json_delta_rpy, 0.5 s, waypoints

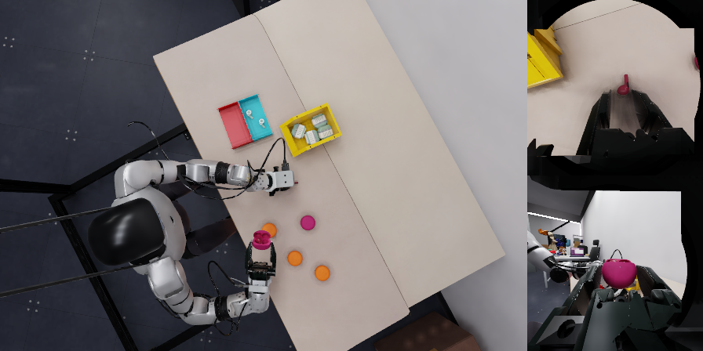R 240 -162 215, 43 86 27, 89 -46 4, 49. L 394 -29 11, 66 -22 -72, -33 -94 0, 30. Camera 290 -60 1077, 3 8 -100, 92 -40 0

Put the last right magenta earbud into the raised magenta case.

{"right": {"position": {"x": 0.1, "y": -0.1, "z": 0.1}, "grip": 0.07}, "left": {"position": {"x": 0.9, "y": -2.5, "z": 0.6}, "rotation": {"roll": 0.1, "pitch": -0.8, "yaw": -0.6}, "grip": 0.19}}
